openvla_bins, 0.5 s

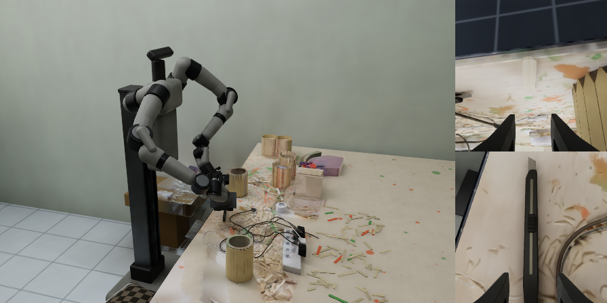R -13 232 1699, 4 50 87, 100 0 -5, 30. L -32 171 1885, 55 83 1, 46 -32 83, 22. Camera 857, 0 -94 -34

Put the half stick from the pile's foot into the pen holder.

128 128 128 128 128 128 86 129 132 130 128 128 128 66
